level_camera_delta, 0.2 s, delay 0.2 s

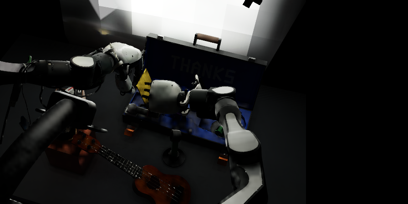R 35 900 736, -18 98 10, -96 -20 22, 23, tips -48 -96 65, -48 -47 70, -30 -74 2, -42 -74 -12, -52 -71 -29. L -55 814 730, 37 92 -11, 34 -3 94, 16, tips 12 -90 76, 12 -47 77, 18 -73 14, 36 -72 6, 55 -70 -2. Camera 938, 0 77 64, 100 0 0

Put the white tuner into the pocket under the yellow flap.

R506483499499501499507t500500500i500499500 L500500500500500500484t500500500i500500500
